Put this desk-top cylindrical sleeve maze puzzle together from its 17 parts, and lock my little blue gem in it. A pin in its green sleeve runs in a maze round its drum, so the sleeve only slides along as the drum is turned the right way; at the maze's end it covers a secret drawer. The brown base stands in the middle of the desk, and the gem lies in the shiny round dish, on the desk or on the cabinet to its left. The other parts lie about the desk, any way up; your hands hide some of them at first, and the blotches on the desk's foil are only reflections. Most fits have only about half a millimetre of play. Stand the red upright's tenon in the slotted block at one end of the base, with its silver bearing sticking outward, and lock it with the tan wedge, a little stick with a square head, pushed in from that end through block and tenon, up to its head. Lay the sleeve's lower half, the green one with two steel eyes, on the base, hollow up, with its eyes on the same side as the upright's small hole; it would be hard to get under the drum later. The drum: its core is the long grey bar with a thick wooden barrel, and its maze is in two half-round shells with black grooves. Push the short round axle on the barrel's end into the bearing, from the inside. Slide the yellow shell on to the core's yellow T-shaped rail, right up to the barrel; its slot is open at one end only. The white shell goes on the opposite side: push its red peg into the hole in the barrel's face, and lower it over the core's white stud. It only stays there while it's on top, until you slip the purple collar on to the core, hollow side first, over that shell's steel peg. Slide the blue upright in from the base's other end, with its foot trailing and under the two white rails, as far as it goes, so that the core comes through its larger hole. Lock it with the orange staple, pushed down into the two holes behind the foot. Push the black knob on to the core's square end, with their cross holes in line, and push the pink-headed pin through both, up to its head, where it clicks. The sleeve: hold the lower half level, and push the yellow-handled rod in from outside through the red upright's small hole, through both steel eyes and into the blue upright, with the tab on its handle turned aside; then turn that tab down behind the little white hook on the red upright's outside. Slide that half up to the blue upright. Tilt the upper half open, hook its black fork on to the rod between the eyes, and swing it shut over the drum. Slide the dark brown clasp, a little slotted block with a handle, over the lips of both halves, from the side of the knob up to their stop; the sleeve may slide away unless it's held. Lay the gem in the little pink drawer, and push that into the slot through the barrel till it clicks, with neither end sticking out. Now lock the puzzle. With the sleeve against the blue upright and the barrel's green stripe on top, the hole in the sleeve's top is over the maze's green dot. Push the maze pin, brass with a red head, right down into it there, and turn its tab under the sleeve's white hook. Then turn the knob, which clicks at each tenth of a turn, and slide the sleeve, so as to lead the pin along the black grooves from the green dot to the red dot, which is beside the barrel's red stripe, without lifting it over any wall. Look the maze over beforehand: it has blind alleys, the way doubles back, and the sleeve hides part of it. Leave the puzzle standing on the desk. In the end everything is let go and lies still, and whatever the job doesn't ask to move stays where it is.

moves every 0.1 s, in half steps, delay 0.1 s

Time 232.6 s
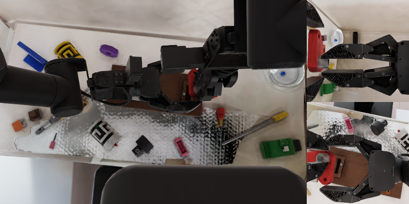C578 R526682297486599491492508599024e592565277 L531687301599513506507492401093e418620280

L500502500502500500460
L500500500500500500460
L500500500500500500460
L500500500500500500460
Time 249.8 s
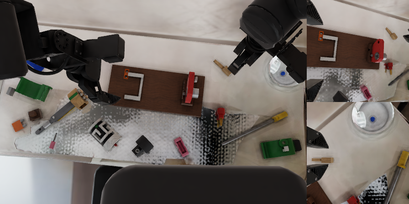C578 R555699316500600499430499429033e569561283 L479688304549587499499500400100e389583268

R494502502
hold
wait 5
R500522496
R500540494500502498500
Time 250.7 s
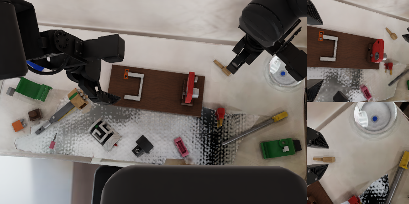C578 R554700317499600499430499428033e571563283 L479688304549587499499500400100e389583268

R501544490
R500528494e532536503
R502522496500502500500e540536499
R492522499
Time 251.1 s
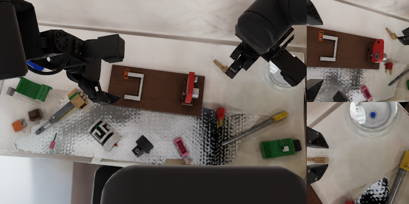C578 R555707316501600499430500429033e573569284 L479688304549587499499500400100e389583268

R494522498
R500514500e520522498
R498510500e524524498
R494512500
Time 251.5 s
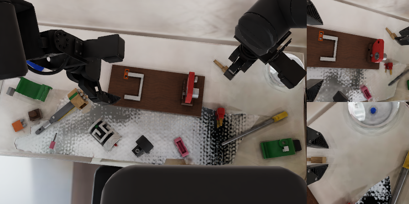C578 R555710316500600499429500429033e577574284 L479688304549587499499500400100e389583268

R496514498
R500516500
R500514500
R500508500e514516497
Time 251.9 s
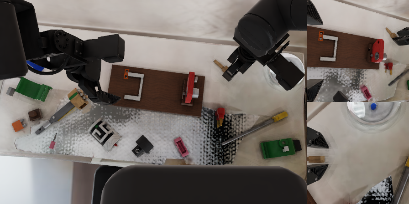C578 R555713315500600499429499430033e579577284 L479688304549587499499500400100e389583268

Re514512497
R496502500502502502468
R498500500502500500468
R498500498500500500477
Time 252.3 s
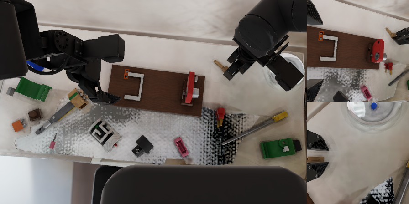C578 R555713316500600500429500430018e581579284 L479688304549587499499500400100e389583268

R498500500500500500488
R498500500500500500488
R498500500500500500488
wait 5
R500456500
R498410498
R492416497502484500490
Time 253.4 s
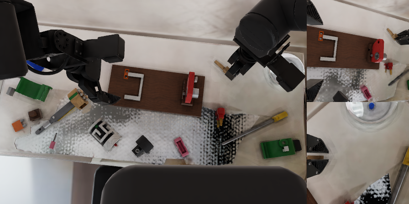C578 R555709314500600498429499430013e581576283 L479688304549587499499500400100e389583268

R487448489502470500490
R484482471500464500490
R482498470500462500490
R478506468498462502490e504502498
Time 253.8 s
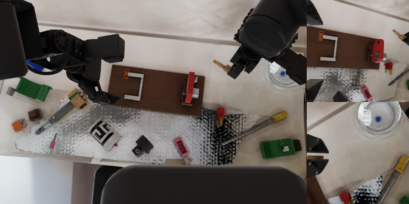C578 R552700312500600500445500417013e582567282 L479688304549587499499500400100e389583268

R482508468500464502490e506506498
R481508466500466502490
R481510462498464500490
R482512468498466500490
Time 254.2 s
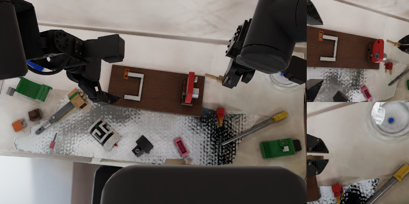C578 R549702306500600500469500405013e582567282 L479688304549587499499500400100e389583268

R484516475500470500490e500514504
R489514481500480500490e506518502
R489516485498492502490
R494516494
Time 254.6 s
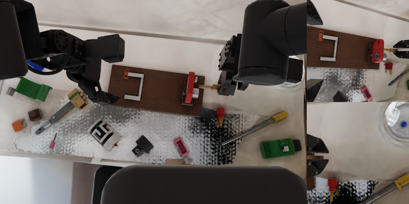C578 R546704302500600500486500401013e581569283 L479688304549587499499500400100e389583268

R496516498
R494514500
R494514502e508524501
R494514500e512528501
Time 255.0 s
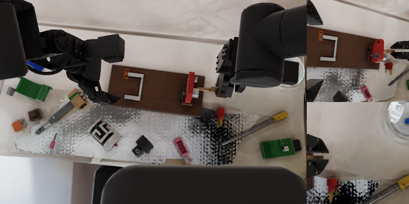C578 R545707302500600500487500401013e581572283 L479688304549587499499500400100e389583268

R494512498
R498506500
hold
hold
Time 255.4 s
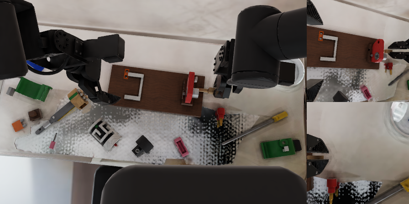C578 R544709302500600500487500401013e582575283 L479688304549587499499500400100e389583268

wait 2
R498500498
R498500496
R498500496
R496502496
R492502497
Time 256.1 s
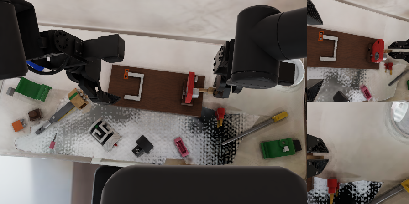C578 R544709302500600500486500401013e582575283 L479688304549587499499500400100e389583268

R488500499e502516500
R488500501e506518500
R486500501
R486500501
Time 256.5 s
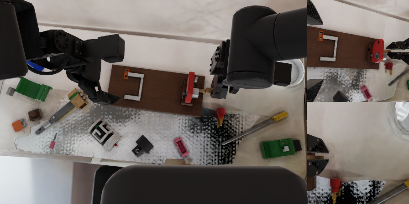C578 R542709302500600500487500401013e582577283 L479688304549587499499500400100e389583268

R490500501
R494500502
hold
hold
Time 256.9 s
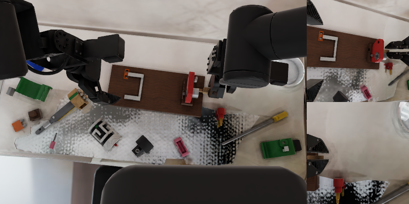C578 R540709302500600500486500401013e581578284 L479688304549587499499500400100e389583268

hold
R490500501
R480500502
R478500502
R484500503
R484498503
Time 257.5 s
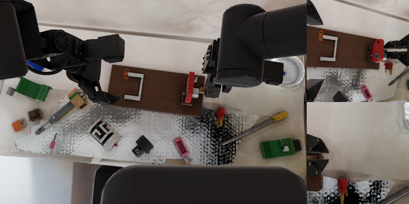C578 R538709302500600500486500401013e579579284 L479688304549587499499500400100e389583268

R482498503e500520500
R480498502e502522500
R480500500
R488498501
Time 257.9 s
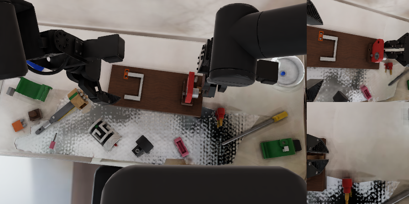C578 R535709302500600500486500401013e578581284 L479688304549587499499500400100e389583268

R492498501
R492498501
R494498502e504510498
R494498502e506510498
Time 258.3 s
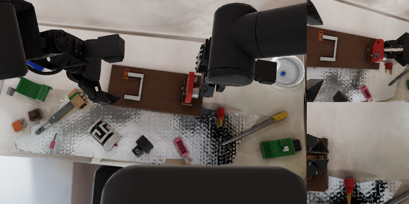C578 R534709302500600500487500401013e578581285 L479688304549587499499500400100e389583268

R494498500
R496498500
R496498502
R496498502
R496498502
R496498502
R496498500
hold
R498500500
R500500500
R500500500500500500516
R500500500500500500516
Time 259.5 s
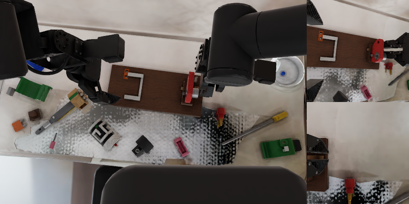C578 R534709302500600500486500401014e579583284 L479688304549587499499500400100e389583268

R500500498500500500514
R502500498500500498506
hold
hold
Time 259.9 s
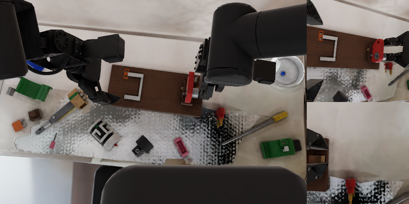C578 R534709302500600500486500401028e579583284 L479688304549587499499500400100e389583268

hold
R504502500
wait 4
Le509476511
Le520452522
L496500502e530440528
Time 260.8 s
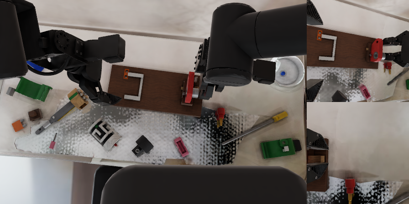C578 R534709303501600500486500401028e579583284 L480688303549587499499500400100e391580269

L492502503e534440527
L492502503e538442527
L492502503e542444525
L492502501e546448526
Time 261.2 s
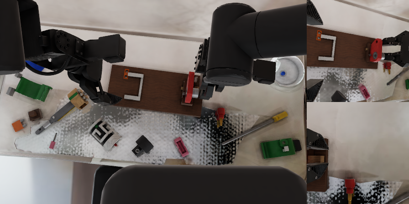C578 R534709303501600500486500401028e579583284 L480688303550587499499500400100e398569275

L492502501e539460519
L492502501
L496502502
hold
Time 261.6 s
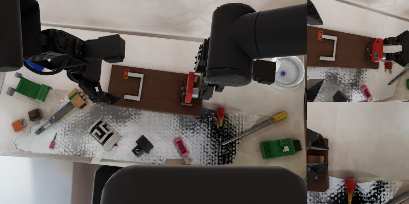C578 R534709303501600500486500401028e579583284 L479688303549587499498500400100e404562278

hold
hold
R500470494498500500500 L468504499502504506462
R501440488496502500500 L438508495503508512462
R499422492496502500500 L426508494503510516467
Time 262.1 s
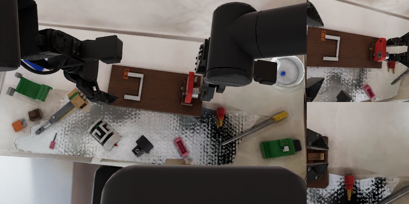C578 R535706301501600498486498401028e579581284 L475688303546589499496501400087e403561278

R502444474490506497540 L426506492503512516484
R504468452482512495540 L426506494505512516500
R507480440478512494540 L426506492503510516500
R504482444480512494540 L426506492503512516500
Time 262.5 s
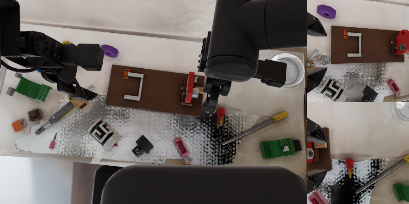C578 R536697291504599485479486403067e580575284 L459690302534594498487502401063e401557274

R504484444480512494533 L424508494503512516500
R504486446480512494522 L426508492503512516500
R505486442480512494510 L426506492503512516500
R505488440478512494500 L426506494503512516500
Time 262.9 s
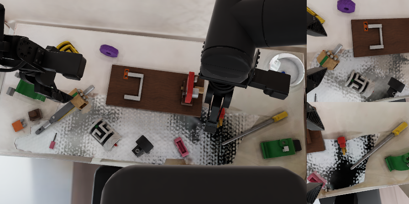C578 R537694280506596472471475408099e579575284 L445692301524597498479503402063e401554272

R507488440479512492500e502520500 L426506492503510514500
R509490441479512492500e504522500 L424506494503510516500
R503488438478512494500 L424508494503512516500
R507488440478512494500 L426506494503512516500
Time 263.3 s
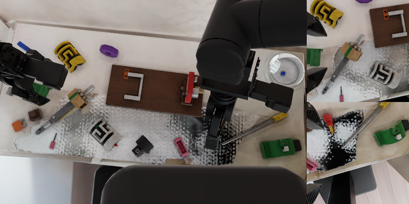C578 R538691267508590457462463416101e579578284 L431693300513599498470502405063e401552270

R507486436479514492500 L454504494501506510500
R504484430475516492500 L486500499
R504488448480512494500
R492480453480516494500
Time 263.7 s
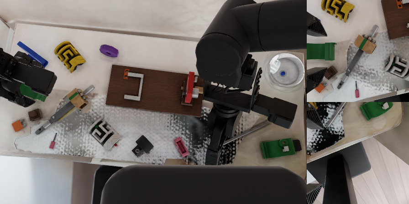C578 R539688254507581442452452427101e579580284 L423694299507600498466501406063e401551270

R478468448476524494500
R486480469486516497500
R480476480488516497500
R460460475484524497500
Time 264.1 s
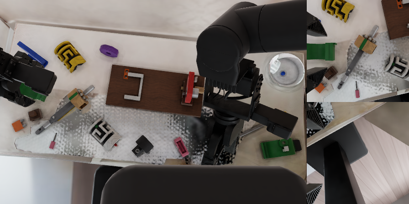C578 R535683245501572431442444441101e579581284 L423694299507600499466501406063e401551270

R469472485490518497500
R469472487490518497500
R455460480484526497500
R467470489490520497500
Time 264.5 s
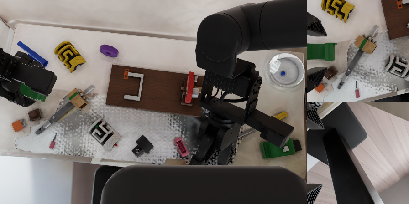C578 R527675240490564424432440458101e578579285 L423694299507600499466501406063e401551270

R471472490490518497500
R458460479484524497500e510494497
R467470483488518497500e514500497
R467472489488522497500
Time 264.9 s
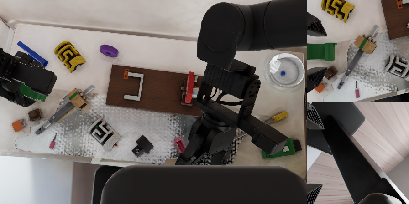C578 R519668237480557420426438474101e578577284 L423694299507600499466501406063e401551270

R455464488484530495500
R463474509489534491500
R472490526493534487500e523484492
R480506547499536484500e527488490
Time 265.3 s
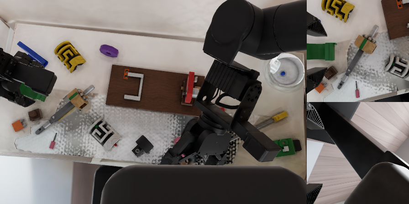C578 R510663236465551421420440497101e580574284 L423694299507600499466501406063e401551270

R483514557501536484500
R489518565501534482500
R490522569502534480500
R490524571504534480500
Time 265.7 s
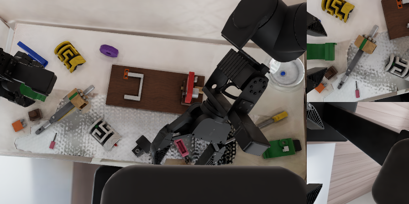C578 R506665248452555432416450519101e583571282 L423694299507600499466501406063e401551270

R490524569504532480500e517490491
R491522567502532480500e521492492
R487518567501534484500
R489520565501534482500
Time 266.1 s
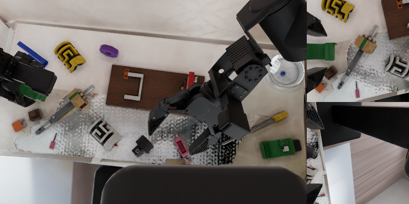C578 R503670262445563445416461539101e585569281 L423694299507600499466501406063e401551270

R491520567503534482500
R495518560501532482500
R498518556500532480500e509486493
R512516547498530478500e515486491
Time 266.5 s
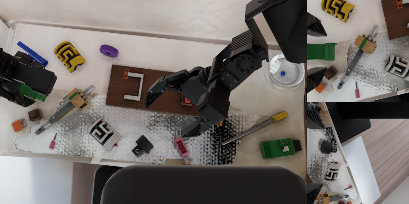C578 R501675276442571460424472559101e584565280 L423694299507600499466501406063e401551270

R517508539495532482500
R532506531492530479500
R547508520490528477500
R555506514488528477500
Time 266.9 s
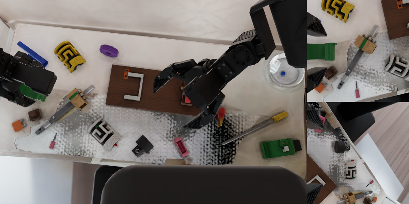C578 R506678283446578469436486576101e586561279 L423694299507600499466501406063e401551270

R561504509486528477500e526476480
R561504509488528477500e526478480
R560502507488528479500
R560500507486528479500
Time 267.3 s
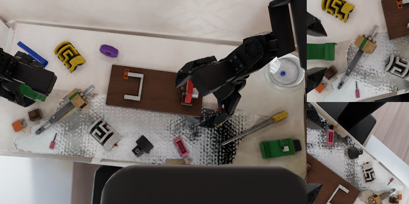C578 R518680285454584471452504588101e590556276 L423694299507600499466501406063e401551270

R561502509486528477500
R561504509486526477500
R562504507486526477500e513488487
R562504507488528477500e515492487
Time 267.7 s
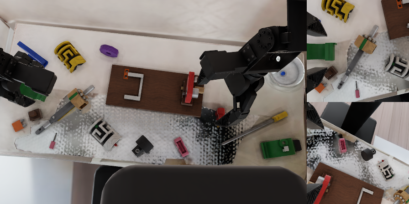C578 R530681286462588470472520594101e590552273 L423694299507600499466501406063e401551270

R554500508487528481500
R556502506486528479500
R561504511486528477500
R561504509488526477500
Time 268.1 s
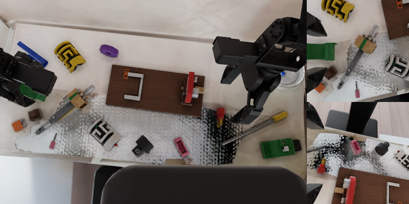C578 R542682287470590467496533594101e592551272 L423694299507600499466501406063e401551270

R561504511488528477500e508506499
R556504508488526479500e512512499
R539502509489522485500
R532502505491516487500
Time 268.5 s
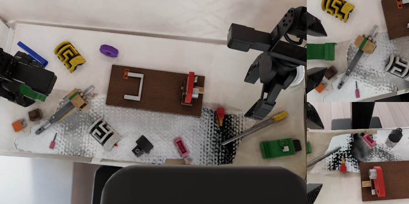C578 R554683289478591464519540590101e592551272 L423694299507600499466501406063e401551270

R520502504495508492500
R516502501496508494500e510510499
R518502501494510494500e514512499
R514502503496510496500
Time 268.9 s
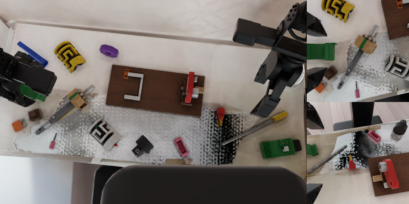C578 R559684290482591462529542586101e591552273 L423694299507600499466501406063e401551270

R510500503496508496500
R512500501496506496500
R512502501496506496500
R514502499496508496500e510510501
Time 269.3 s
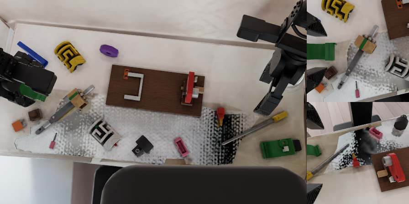C578 R562684290483590461534543583101e592553273 L423694299507600499466501406063e401551270

R512500501496506496500e512510499
hold
R496500502
hold
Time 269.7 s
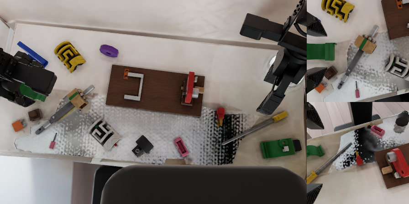C578 R564685290484590459538544582101e593555273 L423694299507600499466501406063e401551270

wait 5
L500522500
L502540500
L502546496
L500530496
